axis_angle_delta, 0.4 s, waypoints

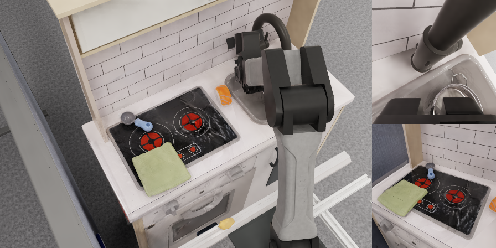R 419 -269 38, 38 -59 -71, -49 -78 39, 4. Camera -61 264 893, 47 -28 -83, -51 -86 0

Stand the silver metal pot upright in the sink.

position: 0.1 -0.2 -0.9; rotation: -0.65 0.42 0.63 1.1; gripper: 0.0
